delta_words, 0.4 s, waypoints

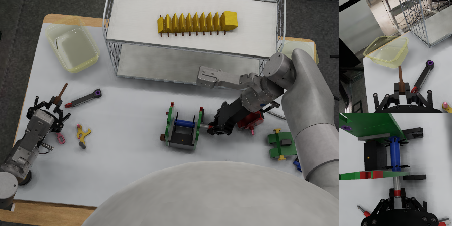R 111 990 294, -54 81 -22, 15 35 92, 12. L -287 955 346, 28 34 90, 86 33 -39, 11. Camera 1021, 0 95 32, 100 0 0

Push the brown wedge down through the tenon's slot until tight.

R right 0 tipaway 0 close 12 L right 14 up 7 near 3 tipaway 8 cw 12 tipleft 9 close 11
